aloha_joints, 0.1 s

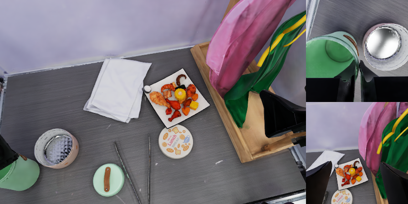R joints 25 47 80 -31 26 4, 251 -268 471, 100 -1 3, -1 -100 -9, 88. L joints 11 87 74 -45 -6 -10, 348 390 166, 49 21 -84, 39 -92 -1, 4. Camera 147 2 769, 42 -10 -90, -22 -98 0
[0.198, 1.514, 1.296, -0.794, -0.112, -0.168, 0.05, 0.432, 0.827, 1.400, -0.541, 0.448, 0.077, 1.00]

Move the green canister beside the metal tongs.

[0.170, 1.339, 1.290, -0.962, -0.115, -0.170, 0.00, 0.432, 0.827, 1.400, -0.541, 0.448, 0.077, 1.00]
